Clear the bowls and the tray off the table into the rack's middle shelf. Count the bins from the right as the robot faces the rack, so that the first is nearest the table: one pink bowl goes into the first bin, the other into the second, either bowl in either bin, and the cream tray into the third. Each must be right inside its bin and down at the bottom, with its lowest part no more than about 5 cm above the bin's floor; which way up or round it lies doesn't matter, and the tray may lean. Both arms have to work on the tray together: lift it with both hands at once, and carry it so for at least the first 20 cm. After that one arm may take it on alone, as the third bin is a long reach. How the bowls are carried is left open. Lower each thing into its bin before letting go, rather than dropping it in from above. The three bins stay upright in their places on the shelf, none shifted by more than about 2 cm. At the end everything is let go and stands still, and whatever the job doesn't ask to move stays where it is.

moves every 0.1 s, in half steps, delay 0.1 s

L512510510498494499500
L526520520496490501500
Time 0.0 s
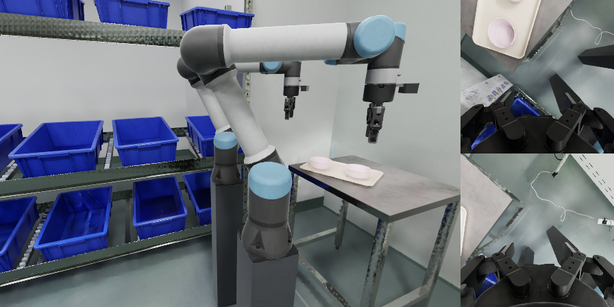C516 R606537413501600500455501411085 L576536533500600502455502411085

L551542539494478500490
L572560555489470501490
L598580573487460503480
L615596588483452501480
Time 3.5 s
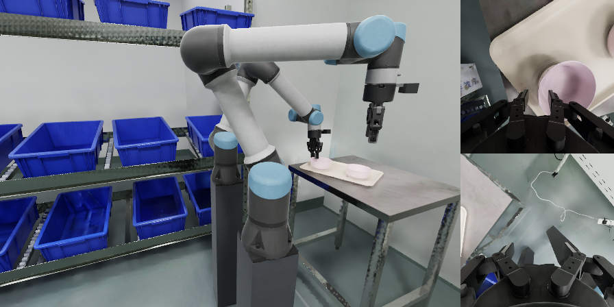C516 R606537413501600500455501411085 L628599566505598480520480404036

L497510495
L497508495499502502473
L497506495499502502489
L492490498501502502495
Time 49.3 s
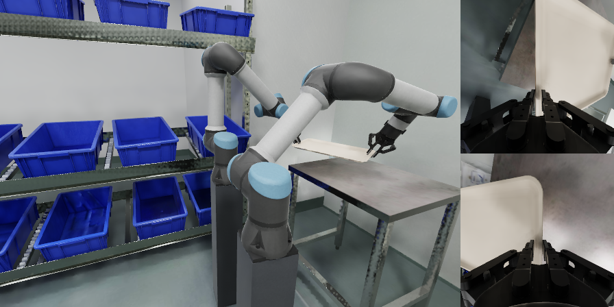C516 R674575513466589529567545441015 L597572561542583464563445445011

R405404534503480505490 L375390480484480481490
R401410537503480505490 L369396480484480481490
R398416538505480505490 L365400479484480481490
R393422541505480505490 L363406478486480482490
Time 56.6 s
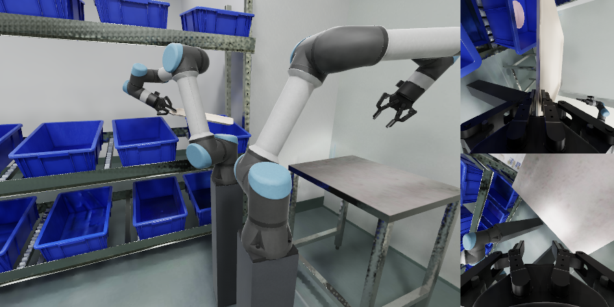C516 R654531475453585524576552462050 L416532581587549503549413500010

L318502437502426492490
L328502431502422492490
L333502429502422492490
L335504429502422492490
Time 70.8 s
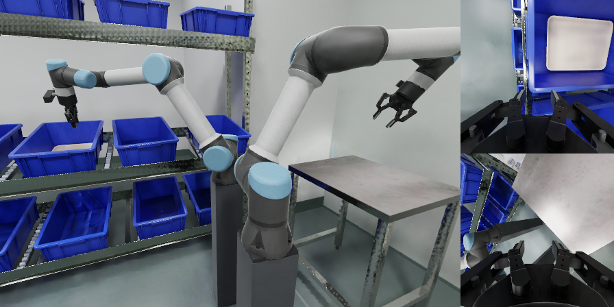C516 R654531475454585524576552462050 L302543533487593534466464587045

done
